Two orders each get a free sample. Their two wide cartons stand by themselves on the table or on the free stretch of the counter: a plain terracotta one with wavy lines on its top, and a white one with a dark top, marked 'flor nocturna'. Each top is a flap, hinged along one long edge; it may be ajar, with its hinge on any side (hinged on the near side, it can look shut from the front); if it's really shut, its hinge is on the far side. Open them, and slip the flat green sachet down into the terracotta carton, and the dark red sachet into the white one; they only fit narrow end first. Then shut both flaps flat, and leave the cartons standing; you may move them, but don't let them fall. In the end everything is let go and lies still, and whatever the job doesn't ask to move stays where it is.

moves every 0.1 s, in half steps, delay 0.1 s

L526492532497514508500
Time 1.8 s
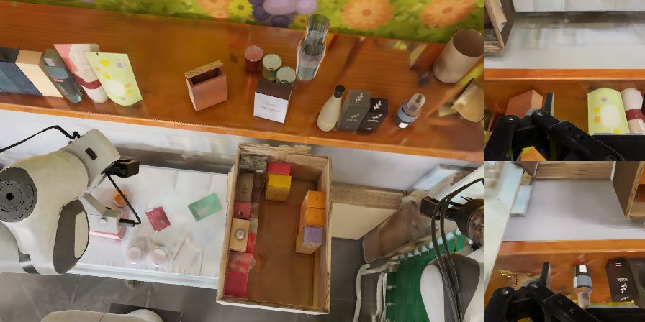C568 R605711308505587549401499512087e573668160 L429708331506587549401500512088e421665181

L553484564493528517500
L588472608488546529500
L613462646483558537500
L627460673479564542500
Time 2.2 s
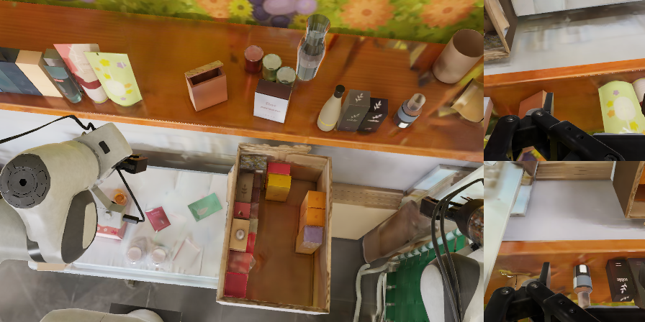C568 R605711308505587549401499512087e573668160 L439704340505589546406489533088e421656194

L632462689475568546500
L632466693473568546500
L630466691473568548500
L628462687475568548500
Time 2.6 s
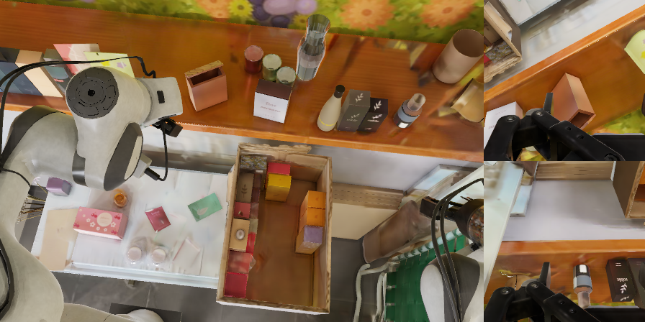C568 R605711308505587549401499512087e573668160 L458700364500593537427475564088e425643224

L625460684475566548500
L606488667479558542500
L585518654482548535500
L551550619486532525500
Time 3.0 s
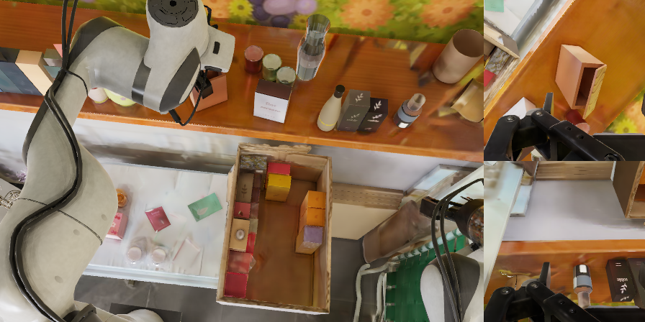C568 R605711308505587549401499512087e573668160 L473698383492595531452469582088e433641248

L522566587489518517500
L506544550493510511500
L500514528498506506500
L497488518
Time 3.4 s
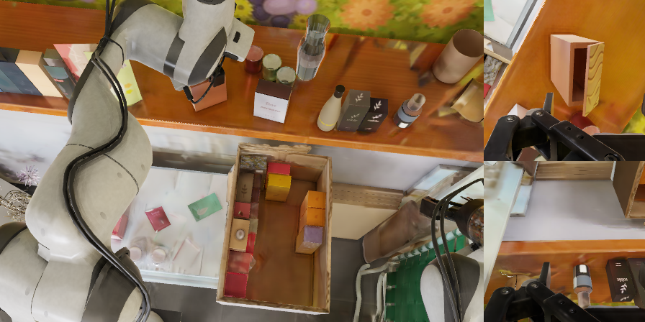C568 R605711308505587549401499512087e573668160 L476709392489596526460472587088e439643262

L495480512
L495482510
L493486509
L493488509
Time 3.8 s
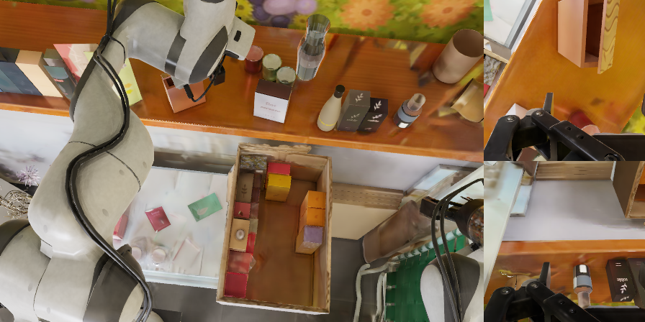C568 R605711308505587549401499512087e573668160 L476708393489596527460471587088e439644263

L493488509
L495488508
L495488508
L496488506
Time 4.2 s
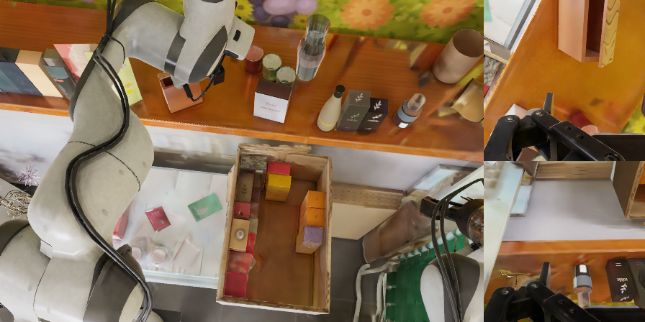C568 R605711308505587549401499512087e573668160 L476708393489596527460471587088e439644263

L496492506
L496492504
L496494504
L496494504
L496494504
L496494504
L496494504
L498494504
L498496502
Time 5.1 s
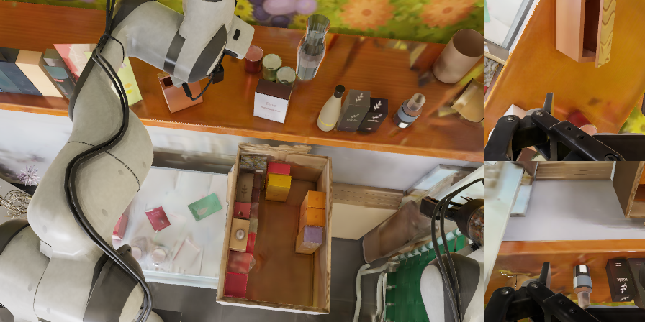C568 R605711308505587549401499512087e573668160 L475707394488595528461470587088e439644263

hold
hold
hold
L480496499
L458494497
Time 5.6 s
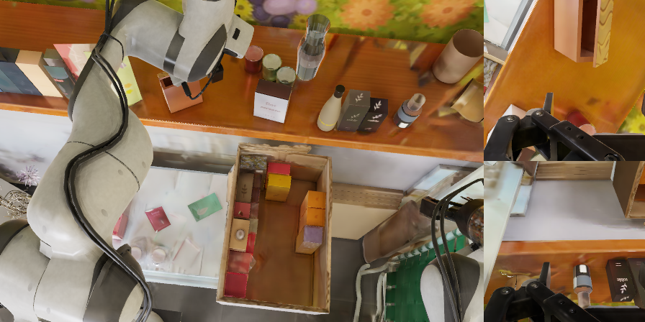C568 R605711308505587549401499512087e573668160 L475707394488595528461470587088e439644263

L425490493496500500500
L403488489
L409498484496502498500
L426510479496502496500
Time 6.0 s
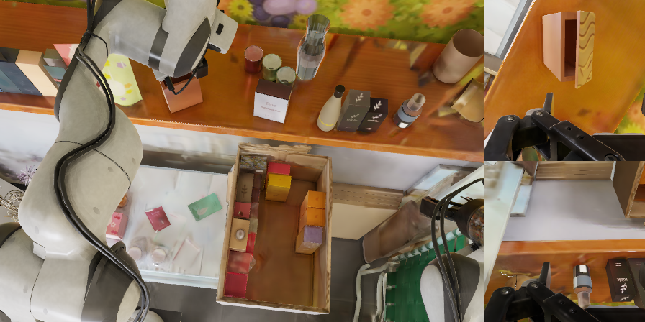C568 R605711308505587549401499512087e573668160 L462705396486595528462469587088e437643262

L462514475496502494500
L490516477495502492500
L509512479497502492500
L513510483497502492500
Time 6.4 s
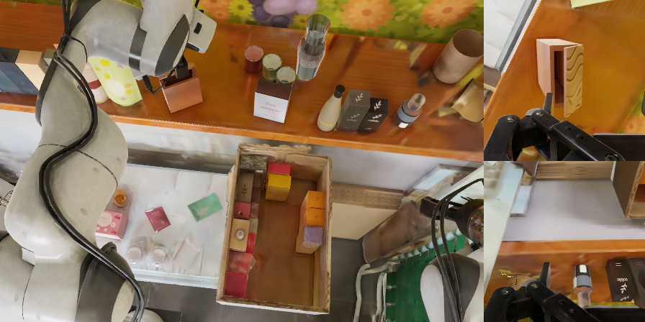C568 R605711308505587549401499512087e573668160 L456705395486595526463470588088e436643261

L511508483499500492500
L511508483499500492500
L511508483500500494500
L511508483500500494500
L511508485500500494500
L511508485500500494500
L511506485500500494500
L511506485500500494500
L511506485500500494500
L511506485500500494500
L511506485500500494500
L511506485500500494500
L509504489
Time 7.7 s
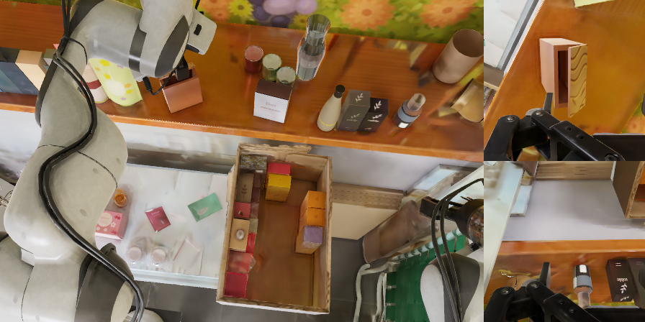C568 R605711308505587549401499512087e573668160 L457706394488596526462472588088e435643260

L506502494
L504502498
L504502500
L504502502
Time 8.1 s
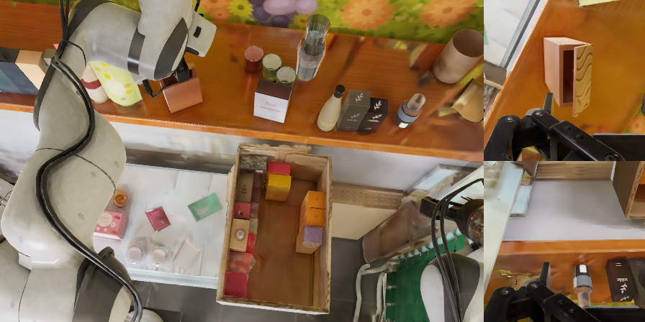C568 R605711308505587549401499512087e573668160 L457706393488596526462472588088e435642259

L504502502
hold
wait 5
L496518506500500500490
L495536510500500500490
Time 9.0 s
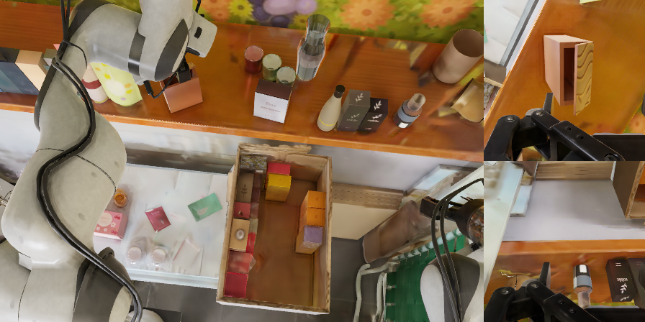C568 R605711308505587549401499512087e573668160 L458707393489596526462471588082e435642259

L493552515500500500482
L491564519500500500491
L492566525498500500482
L492568527498500500490
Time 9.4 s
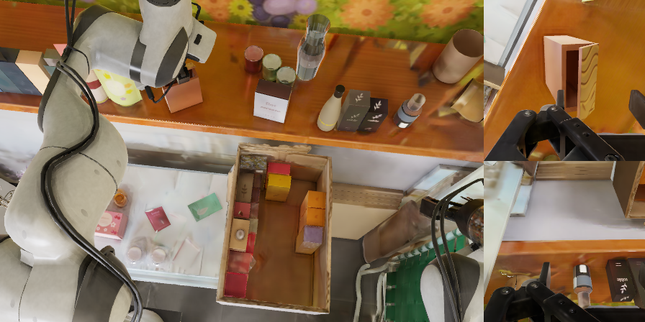C568 R605711308505587549401499512087e573668160 L457714394489596526462471588067e435643260

L496548522498500500492
L497530518
L497514514500500500482
L497504512500500500482
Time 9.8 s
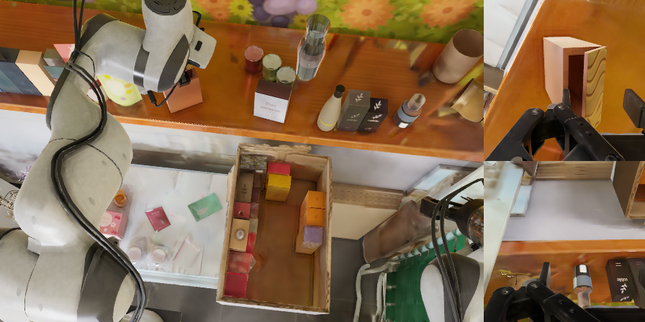C568 R605711308505587549401499512087e573668160 L457720396489596526462472588055e436643262

L497498508500500500462
L498492506500500500470
L498488506500500500460
L498482504500500500470
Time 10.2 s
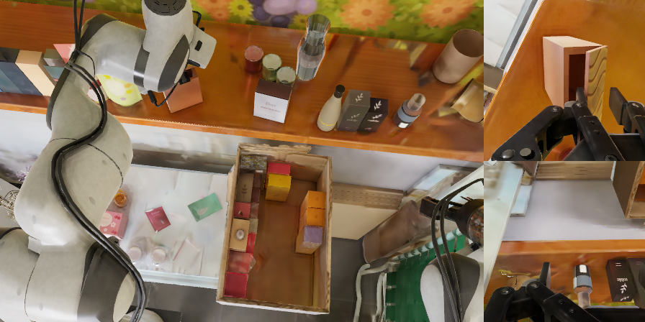C568 R605711308505587549401499512087e573668160 L457719396490596526462472588016e436643262

L498484504500500502481
L498488504498500502489
L500504498484500497495
L502506496473500492495
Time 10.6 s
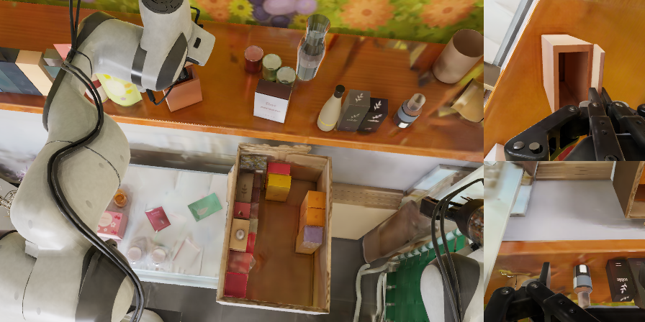C568 R605711308505587549401499512087e573668160 L457717396490596528462471588005e435643262

L498506500463500489495
L495508510457500487495
L493512517465500492496
L493514521476500498496
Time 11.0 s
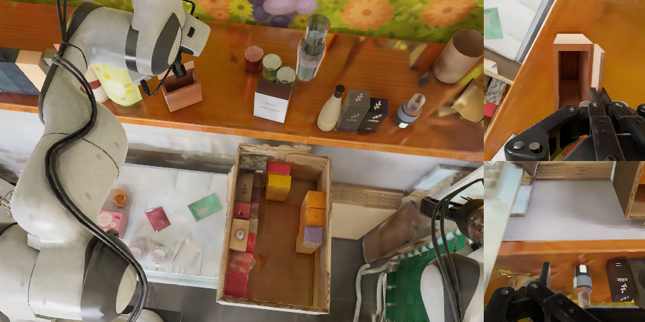C568 R605711308505587549401499512087e573668160 L457716394498599513461487591005e436644266

L495514518484500501496
L499512510488500503496
L500510504490498501496
L500510502490498501495
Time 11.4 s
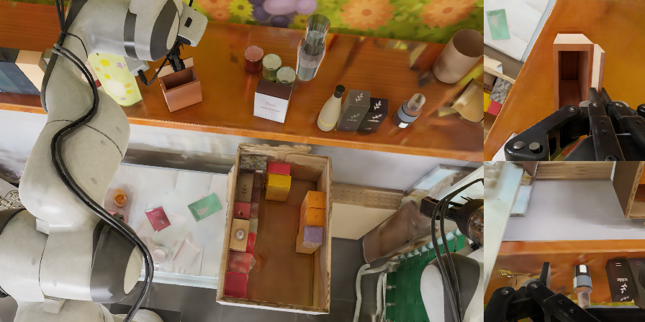C568 R605711308505587549401499512087e573668160 L457716396498599511461489591005e437646270

L500510502490498501495
L500510502490498501495
L500510502490500501539
L500512502490500503539
L500494494494496498540
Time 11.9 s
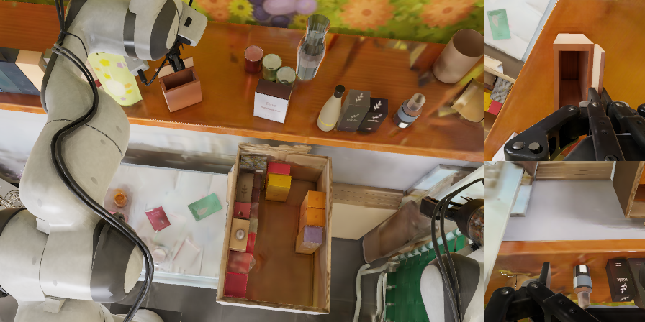C568 R605711308505587549401499512087e573668160 L457717396499600510461491591021e437646270

L497474486498492494540
L496456468499486486540
L492442448501478480540
L487456409494462466540
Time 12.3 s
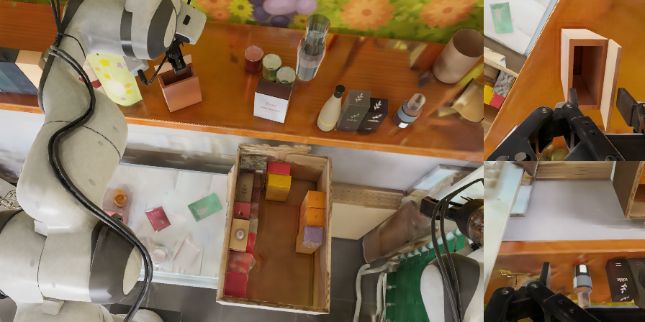C568 R605711308505587549401499512087e573668160 L458713395504599511457492590055e435645267

L485476373489448455533
L483506343480432445523
L481526325478422439513
L486552329473416438500
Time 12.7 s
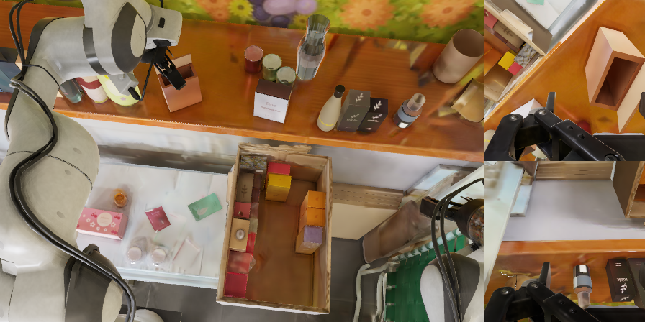C568 R605711308505587549401499512087e573668160 L456711375531595508431516570088e430641250

L490572336470414438500
L496594356462412441500
L499608374458412443500
L501620400450412447500
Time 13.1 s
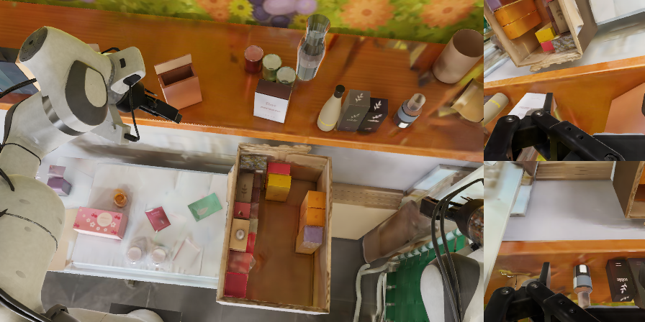C568 R605711308505587549401499512087e573668160 L455722357553584510419546537088e426640235

L502626418446414450500
L504628438442414452500
L503630452439416454500
L503632464435416457500
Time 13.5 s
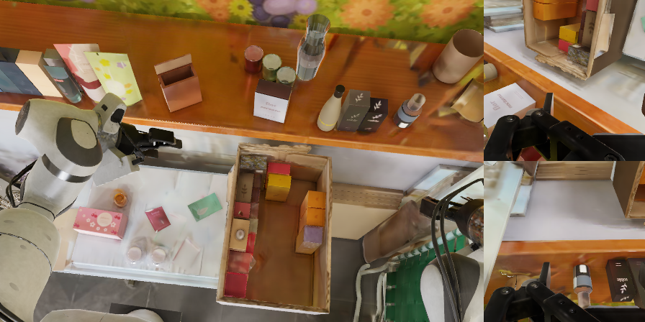C568 R605711308505587549401499512087e573668160 L456744344570570516433572480088e424640232

L500636476431418459500
L499642484429420463500
L499646490427422465500
L499652492424422469500
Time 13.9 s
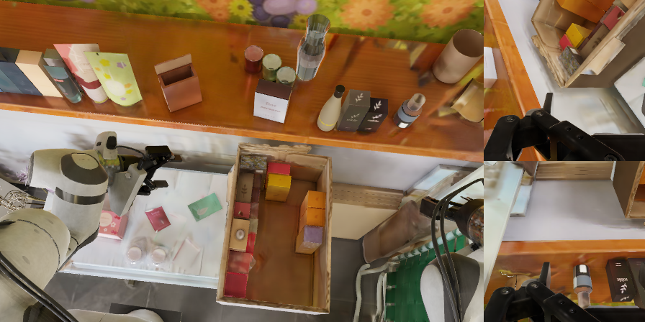C568 R605711308505587549401499512087e573668160 L456761340575562524462570439088e424640240

L499656492422422472500
L499664492420424476500
L501670492420424480500
L501680492421424484500
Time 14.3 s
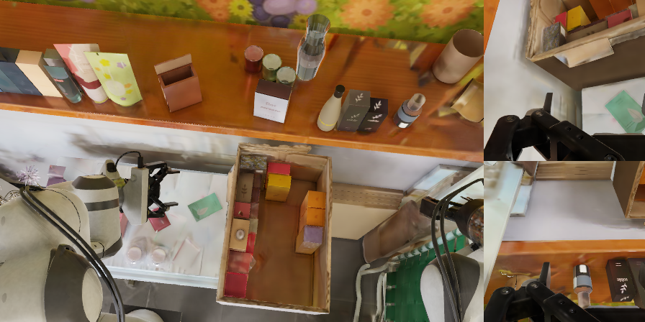C568 R605711308505587549401499512087e573668160 L455783336573560532504543410088e427643258

L505688492419424488500
L512690499431436493500
L517690509442448496500
L522672521462468499500
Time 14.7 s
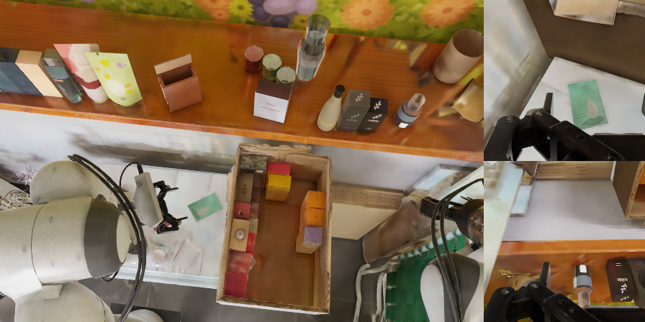C568 R605711308505587549401499512087e573668160 L456809332564568535542508410088e433653282

L522658528474484500500
L518612531486494499500
L516572531494498498500
L514538529
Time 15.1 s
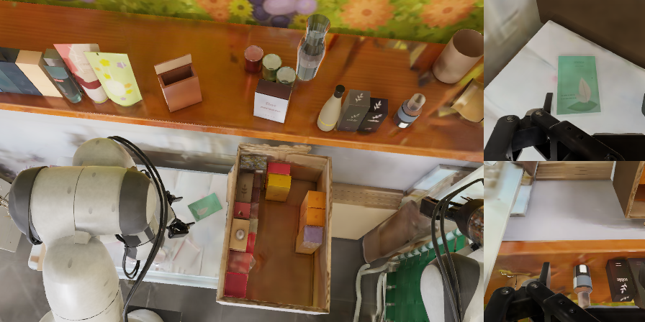C568 R605711308505587549401499512087e573668160 L457824332562572532547500412088e436662295

L514516527
L514506525
L514504523
L513506517
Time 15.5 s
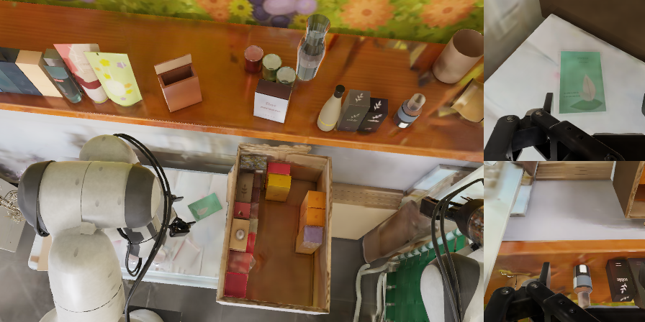C568 R605711308505587549401499512087e573668160 L457825334562572533547500412088e437664297

L511506513
L511506511
L511508511
L517532517
L524556524
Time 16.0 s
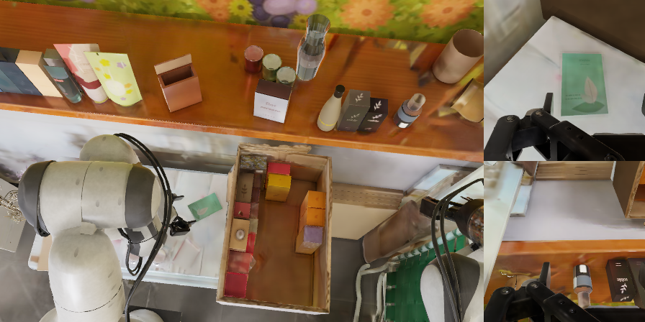C568 R605711308505587549401499512087e573668160 L458825334562571533547500412088e437666298

L526578526500502498494
L524594526500504500494
L518596521
L513590515
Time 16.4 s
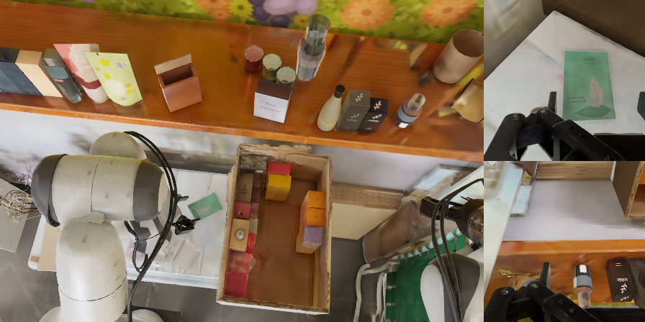C568 R605711308505587549401499512087e573668160 L460834336562571533548499412082e439672303

L509566513
L507544512
L507524514
L507512514
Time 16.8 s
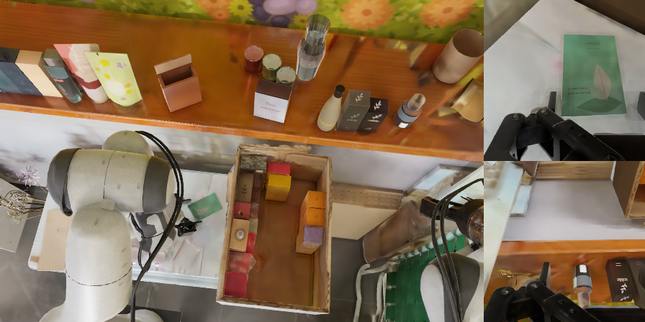C568 R605711308505587549401499512087e573668160 L460841336561572532547499412082e440679308

L507506514
L507506512
L507506510
L507506510
L507506510
L507506508
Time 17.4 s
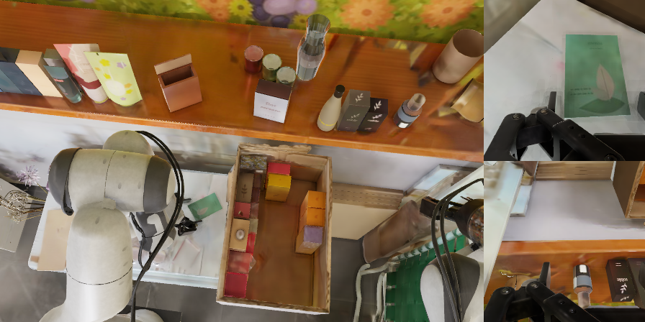C568 R605711308505587549401499512087e573668160 L461841337562572532547500412082e440679309

L504506506
L502506502
L500504500
hold
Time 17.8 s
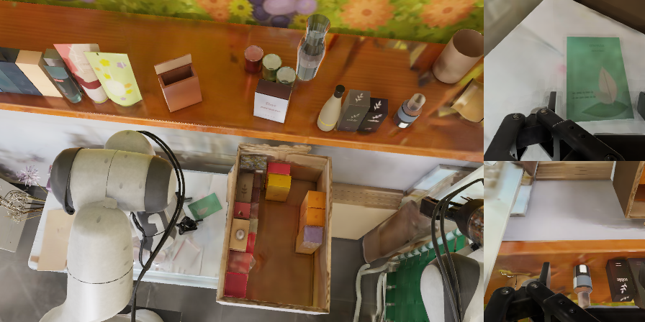C568 R605711308505587549401499512087e573668160 L461842338562571532546500411082e440680309

hold
hold
L500500502500500500460
L500500502500500500460
L500500500500500500460
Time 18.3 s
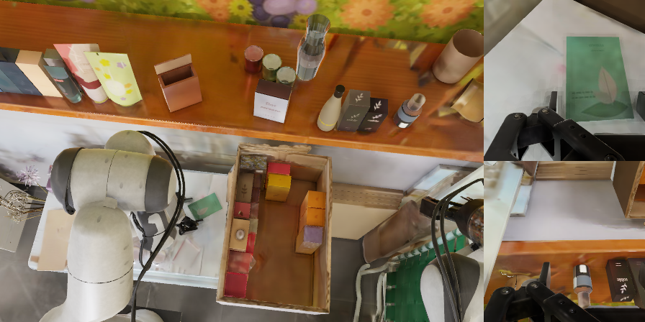C568 R605711308505587549401499512087e573668160 L462842338563571533546500411069e440680309

L496498498500500500460
L489466493500500500460e495466480
L485438489500500500460
L479396485500502500460
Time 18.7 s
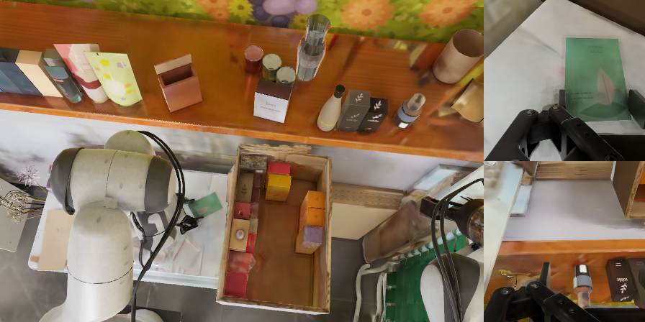C568 R605711308505587549401499512087e573668160 L461841338563571533547500412065e440678307

L479360481502508498490
L483316483504520494490
L487286485507530491490
L489268487514540495490
